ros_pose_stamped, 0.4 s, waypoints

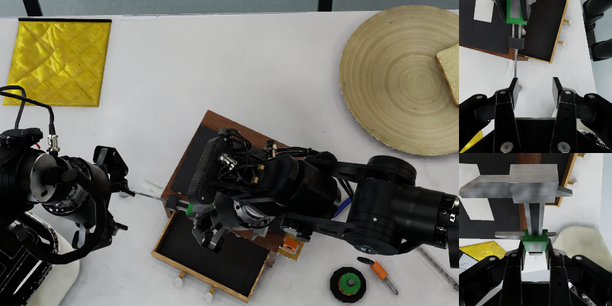R 362 40 196, 17 48 -86, -93 37 2, 28. L 354 148 227, 5 -29 -96, -97 23 -12, 45. Camera 101 5 1175, 33 -1 -94, -3 -100 0
right_pose: {position: {x: 0.3615, y: 0.0402, z: 0.1959}, orientation: {x: -0.540, y: 0.800, z: 0.154, w: 0.212}}
right_gripper: {position: 0.0282}
left_pose: {position: {x: 0.3540, y: 0.1479, z: 0.2273}, orientation: {x: 0.606, y: -0.782, z: 0.131, w: 0.067}}
left_gripper: {position: 0.0450}

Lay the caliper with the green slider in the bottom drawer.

right_pose: {position: {x: 0.3532, y: 0.0724, z: 0.1985}, orientation: {x: -0.564, y: 0.785, z: 0.155, w: 0.206}}
right_gripper: {position: 0.0005}
left_pose: {position: {x: 0.3550, y: 0.1462, z: 0.2292}, orientation: {x: 0.602, y: -0.785, z: 0.133, w: 0.063}}
left_gripper: {position: 0.0457}
